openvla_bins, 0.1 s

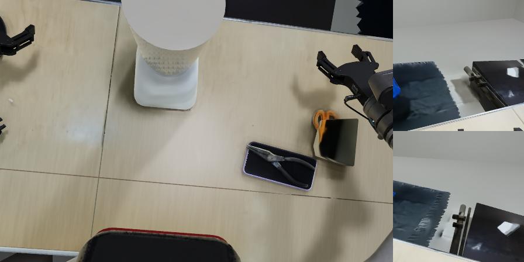R 281 -148 733, -22 -71 67, 97 -20 11, 66. L -344 -196 693, 25 -65 72, 93 37 1, 66. Camera 848, 10 -12 -99

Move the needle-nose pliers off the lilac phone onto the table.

123 137 128 120 132 119 240 128 128 128 128 128 128 255
